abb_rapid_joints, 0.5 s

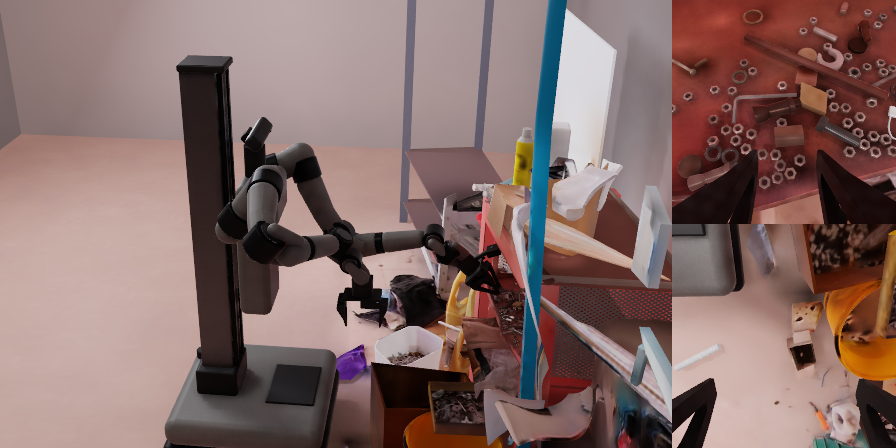R joints -54 74 -74 -142 -8 58 -57, 310 -186 46, 3 -2 -100, 100 0 3, 89. L joints -17 -22 1 -80 -18 50 -4, 683 64 37, 78 -9 -62, -11 -99 0, 37. Camera 473 -2130 1273, -11 90 -43, 99 12 0
T_ROB_R: MoveAbsJ [-53.9,74.0,-74.4,-141.6,-7.7,58.0,-56.6], vmax, fine, tool0;
T_ROB_R: g_MoveTo 89.1;
T_ROB_L: MoveAbsJ [-16.7,-21.9,0.6,-80.0,-17.8,50.4,-3.6], vmax, fine, tool0;
T_ROB_L: g_MoveTo 37.2;

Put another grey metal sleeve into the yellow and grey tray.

T_ROB_L: MoveAbsJ [-22.4,-23.3,6.0,-66.3,-18.8,41.4,-3.8], vmax, fine, tool0;
T_ROB_L: g_MoveTo 37.6;
